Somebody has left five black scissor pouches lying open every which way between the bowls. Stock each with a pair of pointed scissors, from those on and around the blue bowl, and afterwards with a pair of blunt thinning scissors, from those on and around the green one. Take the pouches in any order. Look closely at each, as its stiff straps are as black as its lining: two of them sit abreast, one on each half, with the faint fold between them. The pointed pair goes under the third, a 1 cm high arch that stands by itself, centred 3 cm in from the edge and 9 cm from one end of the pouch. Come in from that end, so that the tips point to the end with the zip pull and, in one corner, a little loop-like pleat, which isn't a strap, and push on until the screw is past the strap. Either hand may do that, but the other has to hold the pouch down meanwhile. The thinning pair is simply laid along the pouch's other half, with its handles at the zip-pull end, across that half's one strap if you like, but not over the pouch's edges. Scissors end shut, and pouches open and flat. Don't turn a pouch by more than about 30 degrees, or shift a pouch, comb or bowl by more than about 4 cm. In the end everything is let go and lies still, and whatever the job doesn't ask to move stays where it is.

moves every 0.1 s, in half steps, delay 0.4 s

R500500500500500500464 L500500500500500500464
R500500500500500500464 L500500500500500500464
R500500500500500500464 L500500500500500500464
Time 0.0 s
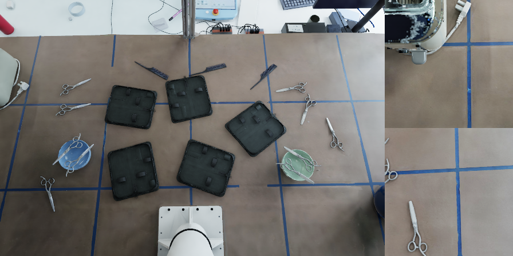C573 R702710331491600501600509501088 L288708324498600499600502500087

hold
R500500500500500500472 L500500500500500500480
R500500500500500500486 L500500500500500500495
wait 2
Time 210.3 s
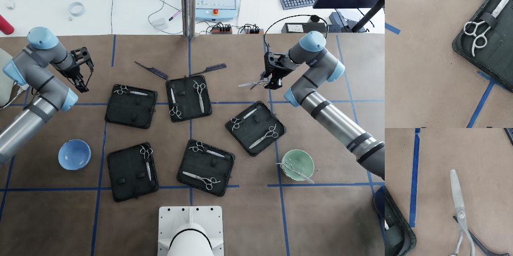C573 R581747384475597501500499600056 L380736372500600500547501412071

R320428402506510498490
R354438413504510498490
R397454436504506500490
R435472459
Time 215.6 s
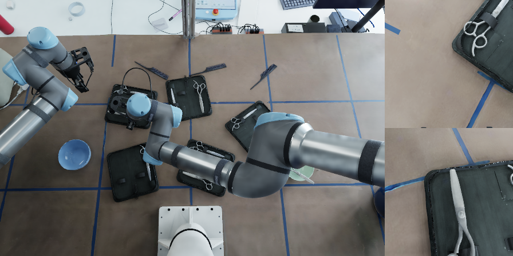C573 R434754341471594519532490594056 L380736372500600500547501412071

R500502502502498500511
R500500502500498500511
R500500502500500500511
R500494500500500500510
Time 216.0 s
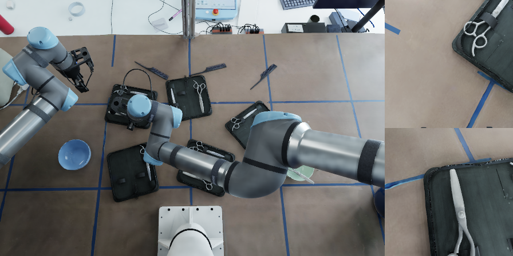C573 R434755341471594519532490594056 L380736372500600500547501412071

R500490500
R502478502
R506474502
R508466502
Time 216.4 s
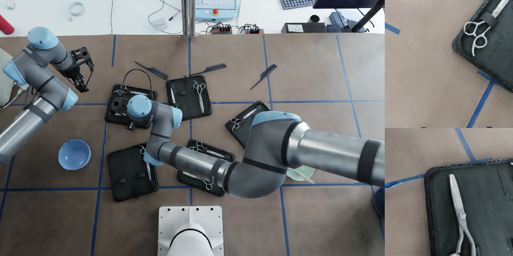C573 R434755341471594520531490595067 L380736372500600500547501412071

R506462504
R506470502
R506480502
R506490502
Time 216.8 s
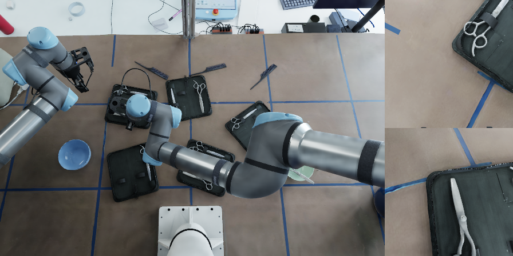C573 R433752341470593520531490595067 L380736372500600500547501412071

R508496504
R508500504
R506502504
R504502502
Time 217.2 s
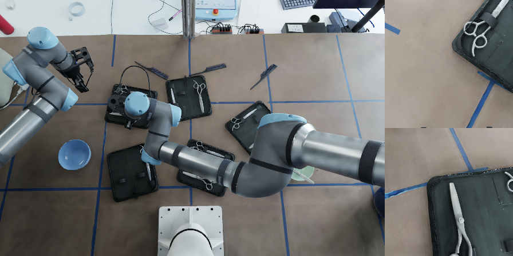C573 R433749341470593520531490595067 L380736372500600500547501412071

hold
hold
hold
hold
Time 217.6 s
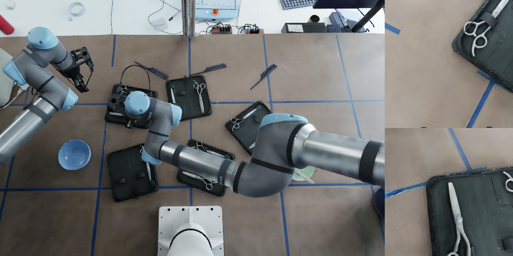C573 R434748341471594520531490595067 L380736372500600500547501412071

R502502500
R508502500502494498500
R518502502504488496500
R532502501506478494500
R546500501510470492500
R562500499512462490500
R580498496514454488500
R596492494516446486500
